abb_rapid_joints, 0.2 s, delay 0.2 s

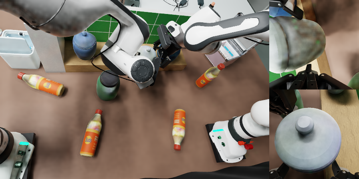R joints -8 10 52 -137 31 157 -78, 381 -102 171, -2 45 -89, 100 6 1, 90. L joints -34 15 -30 -127 79 143 -21, 345 6 178, 62 -16 -77, -74 21 -64, 0. Camera -121 199 815, 44 -25 -86, -10 -97 23
T_ROB_R: MoveAbsJ [-8.3,10.3,52.4,-136.5,31.4,156.9,-77.6], vmax, fine, tool0;
T_ROB_R: g_MoveTo 90.0;
T_ROB_L: MoveAbsJ [-33.9,15.1,-30.4,-127.0,78.6,143.2,-21.4], vmax, fine, tool0;
T_ROB_L: g_MoveTo 0.2;

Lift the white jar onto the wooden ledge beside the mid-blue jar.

T_ROB_R: MoveAbsJ [3.4,20.0,43.9,-123.1,15.9,154.2,-62.9], vmax, fine, tool0;
T_ROB_L: MoveAbsJ [-27.9,7.5,-27.7,-133.3,79.6,152.2,-17.7], vmax, fine, tool0;
T_ROB_L: g_MoveTo 0.1;
